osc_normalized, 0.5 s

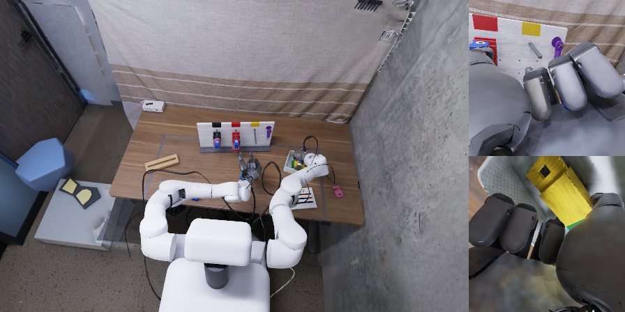R 655 -395 22, -6 1 -100, -99 10 6, 42, tips -25 -138 238, -22 -186 238, -4 -138 138, 19 -142 130, 32 -145 124. L 592 -74 208, 93 22 31, 36 -78 -52, 54, tips -55 137 231, -52 199 232, -18 138 131, 4 142 127, 23 144 123. Camera -184 -41 1394, 54 2 -84, 7 -100 2

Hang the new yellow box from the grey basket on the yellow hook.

[0.002, -0.007, 0.326, -0.002, -0.004, -0.003, 1.00, 0.000, 0.000, 0.000, 0.000, 0.000, 0.000, 0.000, 0.000, 0.000, 0.000, 0.000, 0.000, 0.000, 0.000, 0.000, -0.076, -0.099, -0.027, 0.336, -0.404, -0.014, -0.22, 0.000, 0.000, 0.000, 0.000, 0.000, 0.000, 0.000, 0.000, 0.000, 0.000, 0.000, 0.000, 0.000, 0.000, 0.000]
